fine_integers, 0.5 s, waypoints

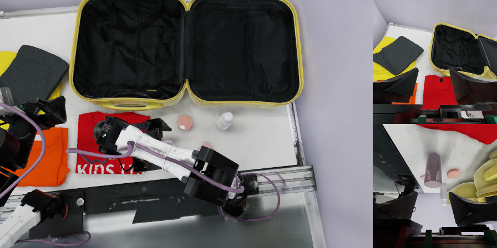R 156 -108 123, 0 -32 -95, 100 2 -1, 90. L 294 207 254, 96 -7 -28, -1 -97 23, 91. Camera 66 -159 885, 20 -2 -98, -10 -100 0
15595,-10755,12261,20246,20696,-3420,9007,29420,20659,25361,23665,1911,17574,9060

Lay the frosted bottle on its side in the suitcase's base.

15581,-11183,7372,19295,19573,-4768,9007,29422,20658,25368,23663,1912,17576,9060
